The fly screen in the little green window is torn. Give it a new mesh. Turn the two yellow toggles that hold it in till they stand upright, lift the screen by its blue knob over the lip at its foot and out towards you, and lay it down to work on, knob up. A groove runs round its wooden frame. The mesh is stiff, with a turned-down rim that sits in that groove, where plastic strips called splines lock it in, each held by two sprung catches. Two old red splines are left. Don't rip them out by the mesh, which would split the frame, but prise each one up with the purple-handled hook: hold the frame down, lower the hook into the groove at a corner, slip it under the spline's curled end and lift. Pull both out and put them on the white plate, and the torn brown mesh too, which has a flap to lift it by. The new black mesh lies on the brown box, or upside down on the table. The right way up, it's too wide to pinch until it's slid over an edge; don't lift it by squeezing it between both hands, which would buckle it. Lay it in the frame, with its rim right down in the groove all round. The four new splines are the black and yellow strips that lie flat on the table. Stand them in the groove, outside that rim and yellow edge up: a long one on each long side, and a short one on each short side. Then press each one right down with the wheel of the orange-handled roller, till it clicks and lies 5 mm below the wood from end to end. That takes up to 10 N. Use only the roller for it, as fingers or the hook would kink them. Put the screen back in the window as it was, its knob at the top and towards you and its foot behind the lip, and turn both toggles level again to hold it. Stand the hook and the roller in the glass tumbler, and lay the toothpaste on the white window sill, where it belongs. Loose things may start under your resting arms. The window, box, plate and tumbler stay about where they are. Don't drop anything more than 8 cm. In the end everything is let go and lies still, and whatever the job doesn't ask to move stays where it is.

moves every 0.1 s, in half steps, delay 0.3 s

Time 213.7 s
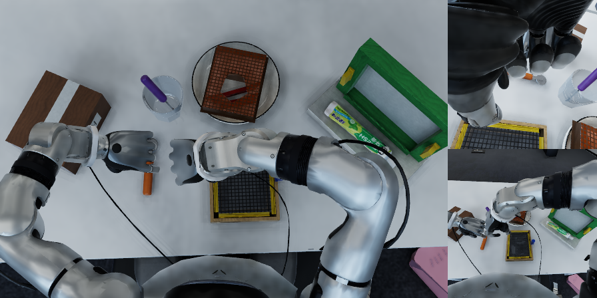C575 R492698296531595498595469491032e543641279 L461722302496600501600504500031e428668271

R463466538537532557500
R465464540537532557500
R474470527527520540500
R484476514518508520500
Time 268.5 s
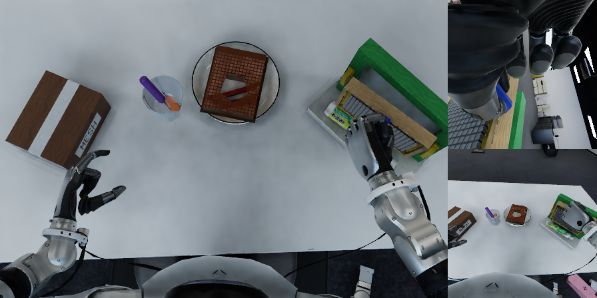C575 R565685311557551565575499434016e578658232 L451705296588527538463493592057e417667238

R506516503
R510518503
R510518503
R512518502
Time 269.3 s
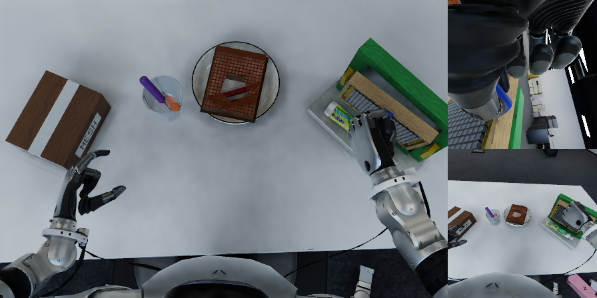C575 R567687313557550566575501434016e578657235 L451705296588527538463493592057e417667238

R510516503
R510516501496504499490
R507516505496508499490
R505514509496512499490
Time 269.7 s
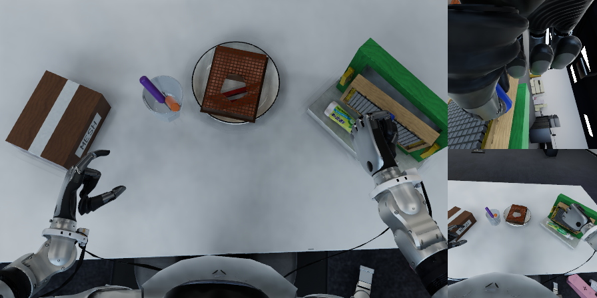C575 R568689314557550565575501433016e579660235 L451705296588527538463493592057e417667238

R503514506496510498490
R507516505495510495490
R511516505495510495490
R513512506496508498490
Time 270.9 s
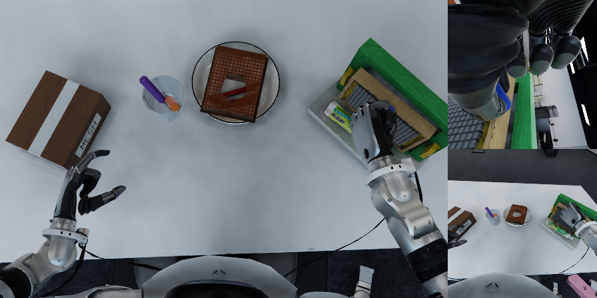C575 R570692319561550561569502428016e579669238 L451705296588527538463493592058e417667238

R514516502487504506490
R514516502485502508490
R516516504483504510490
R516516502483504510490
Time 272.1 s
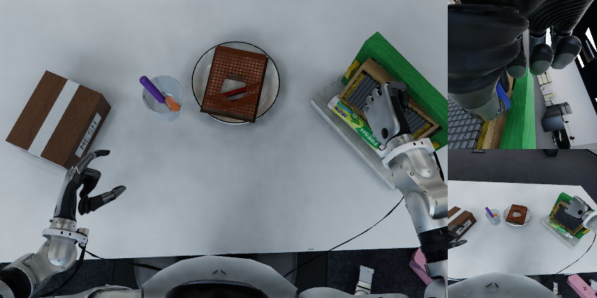C575 R575691324555563555569502428016e579669243 L451705296588527538463493592058e417667238

hold
hold
hold
R499504496500502498490
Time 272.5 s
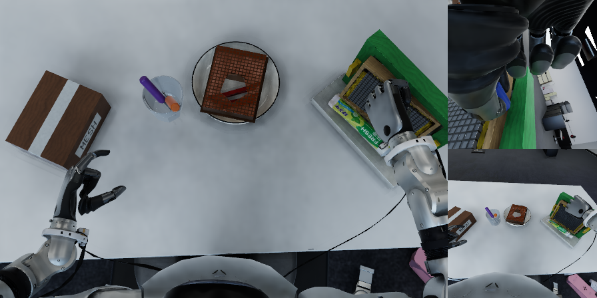C575 R575691325555563555569503427016e579669243 L451705296588527538463493592058e417667238

R495502493503502494490
R491502491503502490490
R491502489503502490490
R491502489505502491490
R494502487507502491490
R494502487507502491490
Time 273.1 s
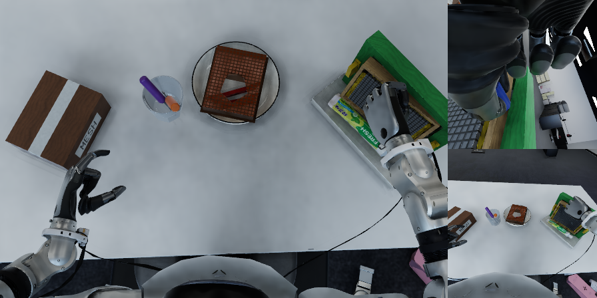C575 R575692324558560555568502426016e579670242 L451705296588527538463493592058e417667238

R494502487507502491490
R494504487505504491490
R496506487505504491490
R497504492503502492490
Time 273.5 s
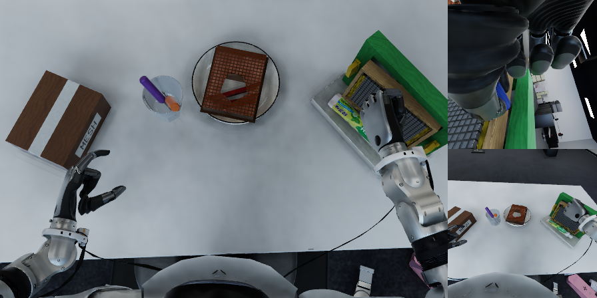C575 R574692322562554557567503426016e579670240 L451705296588527538463493592058e417667238

R501502496
R500504498
R502502498
R500502498
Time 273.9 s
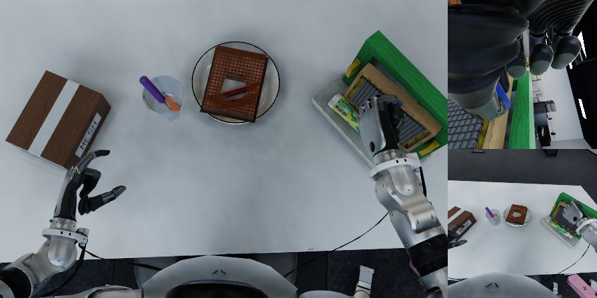C575 R573692321564550558566502425016e579671239 L451705296588527538463493592058e417667238

R501502496
hold
hold
hold
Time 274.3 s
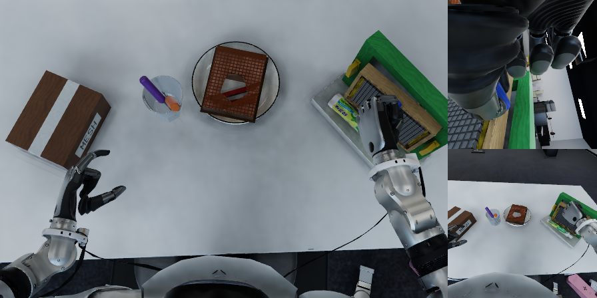C575 R573692321565549558566502425016e579671239 L451705296588527538463493592058e417667238

hold
R504502499500504502490
R504502499500506502490
R504502501500508502490
R504502502500508502490
R504504502498508502490
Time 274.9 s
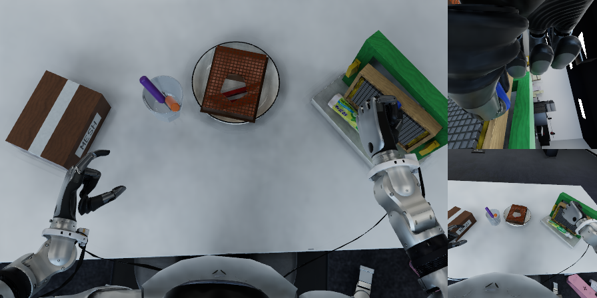C575 R573692320565549558566502425016e579671239 L451705296588527538463493592058e417667238

R504504502498508500490
R503504504498510500490
R505504507500510500490
R505506507498508500490
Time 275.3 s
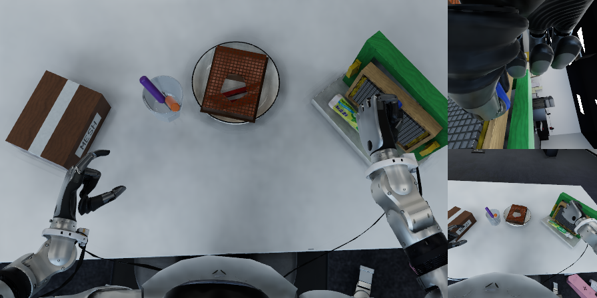C575 R573692321567550555562502422016e579672240 L451705296588527538463493592058e417667238

R505504507498506500490
R505504505
R504502502
hold
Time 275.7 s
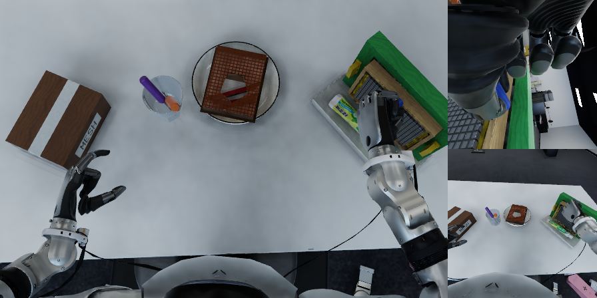C575 R574692322570550551558502419016e578673242 L451705296588527538463493592058e417667238

hold
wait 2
R500500500
hold
hold
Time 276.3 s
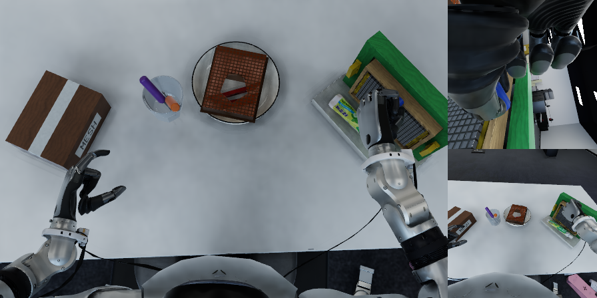C575 R574692322570550551558502418016e578673242 L451705296588527538463493592058e417667238

hold
R501500504
R505498511
R508500513
R509500511
R507504511
R505508509
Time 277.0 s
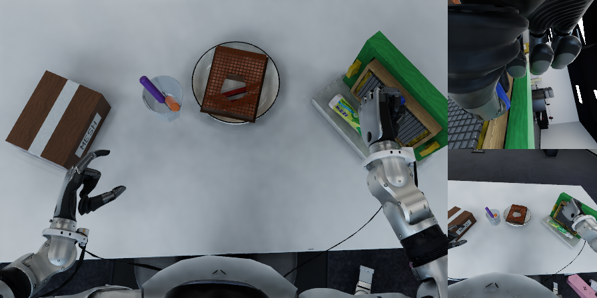C575 R575692323571550550556502417016e578674243 L451705296588527538463493592058e417667238

R505512509499496504490
R503512508497496506490
R501508506497498506490
R498502504
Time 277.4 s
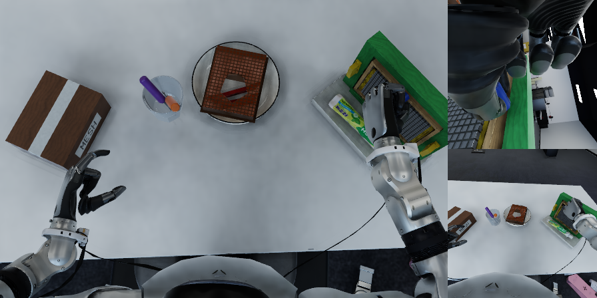C575 R577694325570551550557502418016e578674244 L451705296588527538463493592058e417667238

R496502501
R494500501
R494500501
R494500501
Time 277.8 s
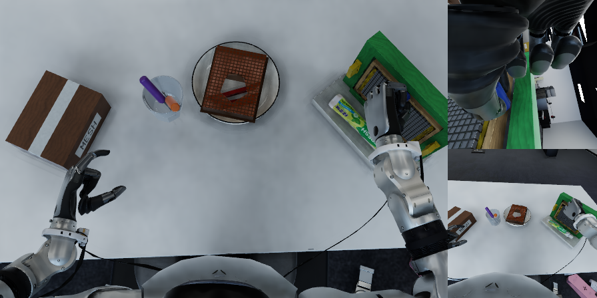C575 R578694325570552549556502417016e578675245 L451705296588527538463493592058e417667238

R496500501
R494500501
R494500501500496502514
R494498501500496502506
R492498499500496502522
R490498499502496502519
R475494491502496502509
R464490483501496504500
R458488481501494504500
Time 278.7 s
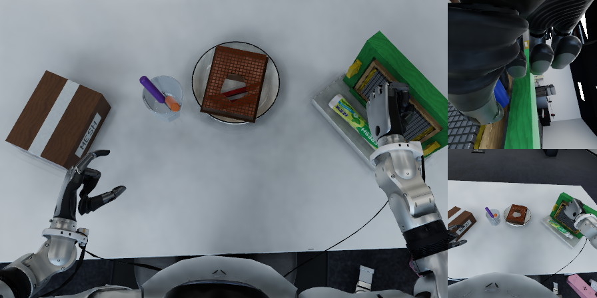C575 R579695325571552547555500417033e578674244 L451705296588527538463493592058e417667238

R469492488501494504500
R473492490501494504500
R475494491501496504500
R475494491501496504500
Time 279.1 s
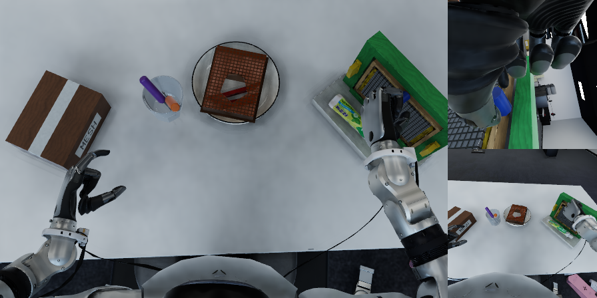C575 R575693322571552547555500417034e578673243 L451705296588527538463493592058e417667238

R475494491501494504500
R477494491502494502500
R475496491
R477496493501496504500
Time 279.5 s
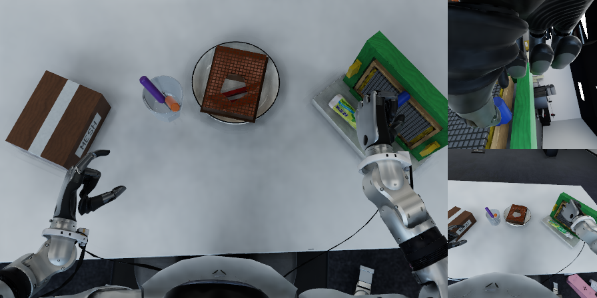C575 R573692320571552547555500417034e578672242 L451705296588527538463493592058e417667238

R482498496
R488500498
R490500499
R490500499
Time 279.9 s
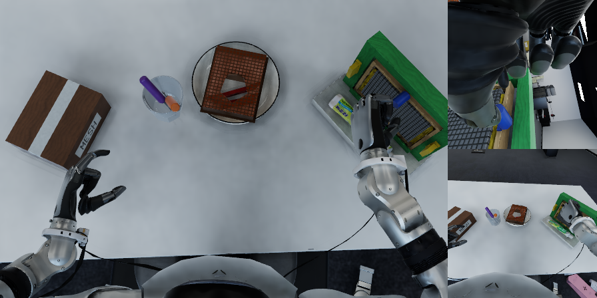C575 R571691319571552548555501417034e578672241 L451705296588527538463493592058e417667238

R492500501
R496500501
hold
hold
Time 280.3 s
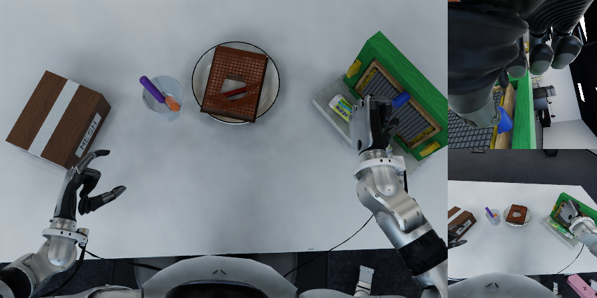C575 R570691319570552549556502417034e578672241 L451705296588527538463493592058e417667238

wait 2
R491510507507496525507
R480520514514494548507
R480524518520494565508
R479520520522494567506
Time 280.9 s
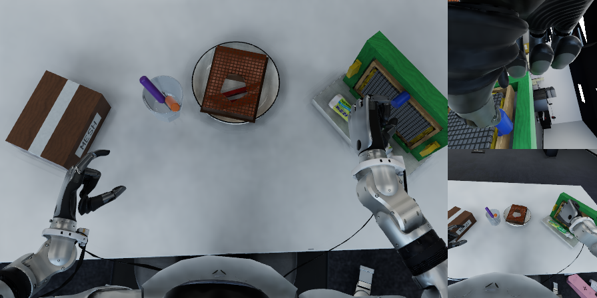C575 R569692319567555550558505418036e578674241 L451705296588527538463493592058e417667238

R481522520522498567509
R479524522524500568507
R477526519524504566509
R477526519524504566507
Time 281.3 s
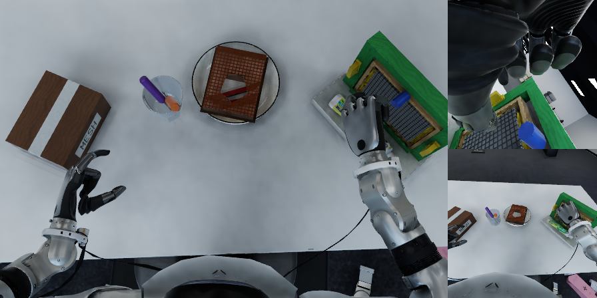C575 R564697322538571560552537423045e576682240 L451705296588527538463493592058e417667238

R475528519522510565509
R475532521520514565507
R471532522518518563510
R469532524518520561508
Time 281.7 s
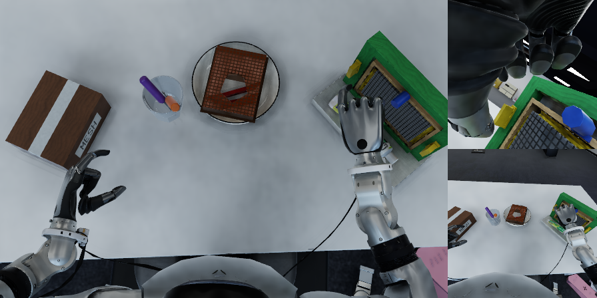C575 R560702326510571570527565429055e569693242 L451705296588527538463493592058e417667238

R465534524516524561511
R460538525512528560509
R456540529505534557512
R456542531497538552509
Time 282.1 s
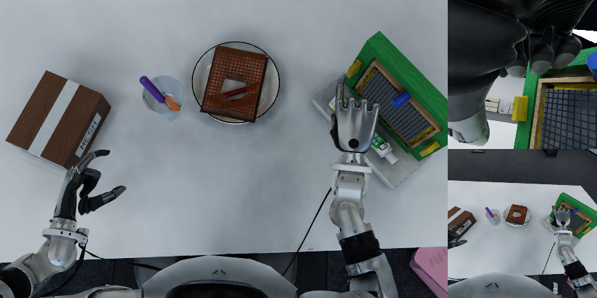C575 R555709330492563577487576437067e557704245 L451705296588527538463493592058e417667238

R474534531493530537508
R492526531493522525505
R514512532496510512500
R522504535
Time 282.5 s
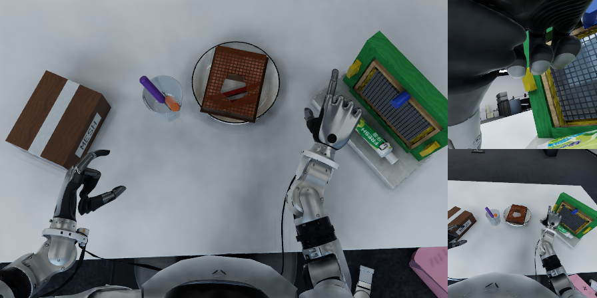C575 R549716335490560580448565445080e544708252 L451705296588527538463493592058e417667238

R511498526502494500500
R492496515502492498500
R483492506502492498500
R481490506502492498500
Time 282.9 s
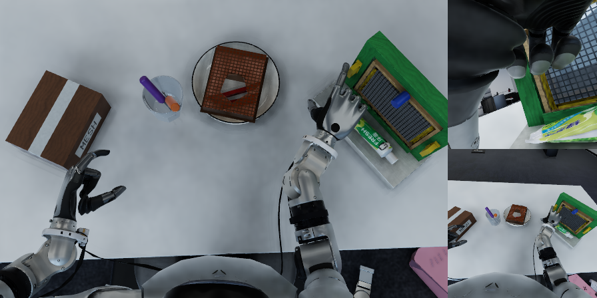C575 R555719340493561579440561447081e541706258 L451705296588527538463493592058e417667238

R481490506504492499500
R481490506504494499500
R481490506504494499500
R485492504
